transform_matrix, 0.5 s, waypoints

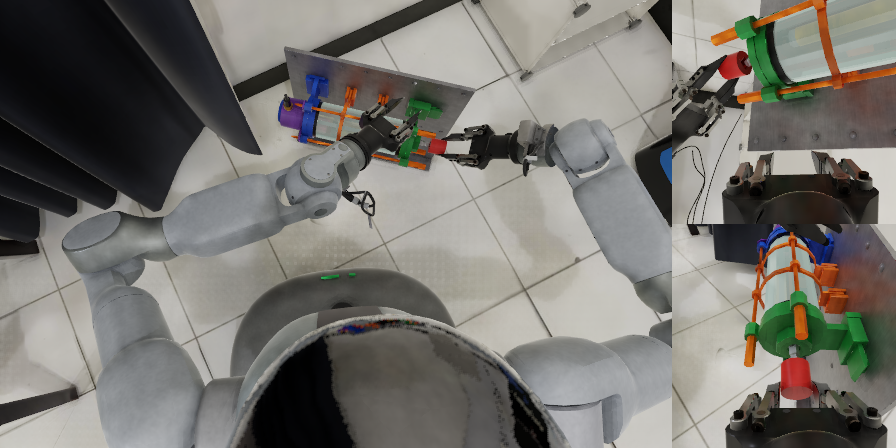R 463 -243 321, 29 66 -70, 95 -30 12, 34. L 507 -151 447, 64 -67 -38, 71 71 -7, 43. Camera 123 19 1268, 18 -1 -98, -6 -100 0
right matrix: 0.128 0.948 0.291 0.463 0.694 -0.295 0.657 -0.243 0.709 0.117 -0.695 0.321; gripper: 0.034
left matrix: -0.314 0.705 0.636 0.507 0.222 0.705 -0.673 -0.151 -0.923 -0.071 -0.378 0.447; gripper: 0.043

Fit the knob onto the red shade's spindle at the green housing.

right matrix: 0.128 0.948 0.290 0.465 0.693 -0.295 0.658 -0.235 0.709 0.117 -0.695 0.321; gripper: 0.000
left matrix: -0.315 0.705 0.636 0.507 0.222 0.706 -0.673 -0.151 -0.923 -0.071 -0.378 0.447
